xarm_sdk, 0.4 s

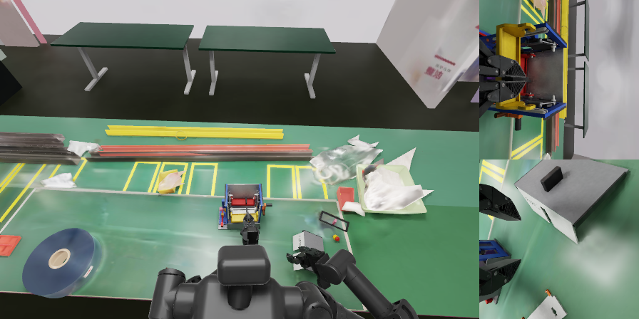R 276 -267 138, 45 24 -86, -48 87 -1, 66. L 409 -30 254, 96 9 -26, 9 -100 -1, 8. Camera -105 0 1324, 64 2 -77, 4 -100 1
right.set_servo_cartesian([276.2, -267.2, 137.8, -179.3, 30.5, -150.6])
right.set_gripper_position(520)
left.set_servo_cartesian([409.4, -29.9, 254.4, -178.6, -75.0, 4.0])
left.set_gripper_position(64)

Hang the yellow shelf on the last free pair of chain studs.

right.set_servo_cartesian([276.2, -267.2, 137.8, -179.3, 30.5, -150.7])
right.set_gripper_position(521)
left.set_servo_cartesian([445.8, -27.3, 254.7, -178.3, -75.1, 3.8])
left.set_gripper_position(0)
